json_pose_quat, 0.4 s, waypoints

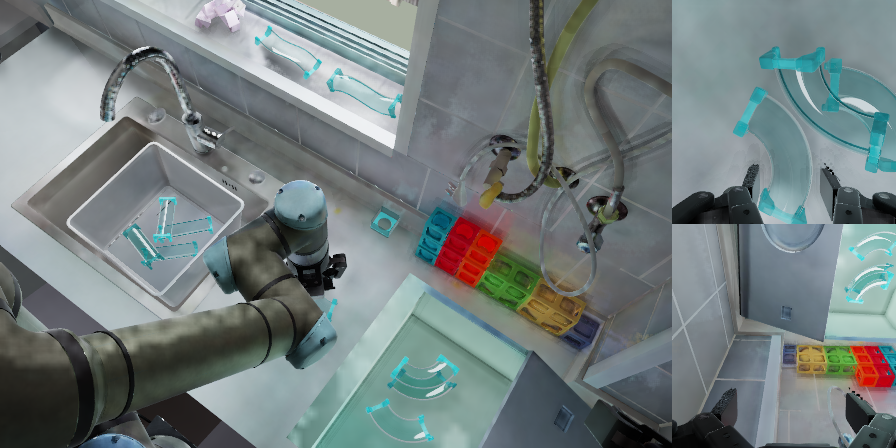R 377 -285 628, 48 -3 -87, 1 100 -3, 88. L 438 197 236, 0 -1 -100, -68 74 -1, 52. Camera 166 -47 1156, 39 27 -88, 56 -83 0
{"right": {"position": [0.377, -0.285, 0.628], "rotation": [0.250, -0.002, 0.968, -0.017], "gripper": 0.088}, "left": {"position": [0.438, 0.197, 0.236], "rotation": [0.001, 0.362, -0.932, 0.003], "gripper": 0.052}}

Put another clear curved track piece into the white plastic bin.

{"left": {"position": [0.438, 0.197, 0.219], "rotation": [0.002, 0.362, -0.932, 0.003]}}
